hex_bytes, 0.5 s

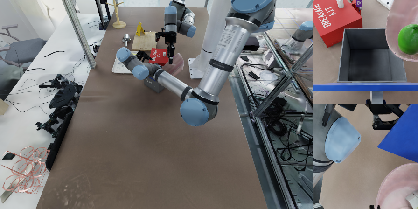R 86 696 840, 1 70 -71, -13 71 69, 5. L -82 812 838, 32 87 38, 77 -1 -63, 15. Camera 1005, 0 81 58, 100 0 0

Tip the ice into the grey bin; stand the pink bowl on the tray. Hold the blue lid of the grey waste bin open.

80E80C7F58087FE81BFFF8037FA800800800800FFE
